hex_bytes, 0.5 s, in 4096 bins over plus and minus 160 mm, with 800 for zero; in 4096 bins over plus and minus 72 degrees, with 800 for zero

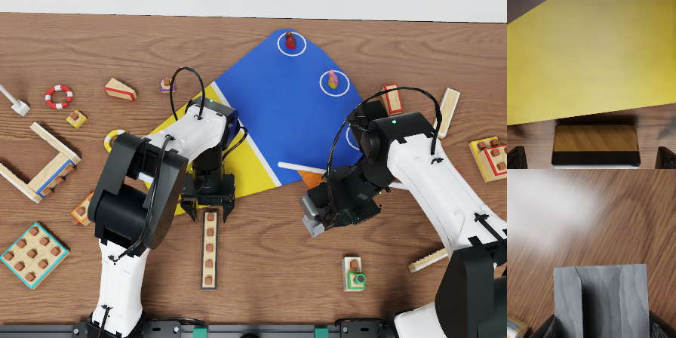R 153 767 200, -44 85 -29, -48 5 87, 39. L -65 875 226, 0 85 -52, 100 -1 -1, 58. Camera 893, 3 93 36, 100 -3 0

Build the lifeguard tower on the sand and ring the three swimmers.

800800800800800800FFF7FB80181D7FE8087FD67E
